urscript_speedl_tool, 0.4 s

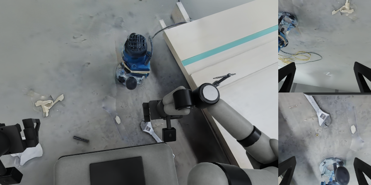R 163 702 141, -3 100 -2, -99 -3 -12, 90. L -248 536 69, 5 85 53, -98 14 -13, 89. Camera 978, 12 94 30, 99 -13 0

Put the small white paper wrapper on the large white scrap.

speedl(in_tool([0.000, 0.000, 0.000, 0.00, 0.00, 0.00]), a=5) # right
rq_move(2) # right
speedl(in_tool([0.057, 0.022, 0.266, 0.94, 0.31, -0.64]), a=5) # left
rq_move(1) # left
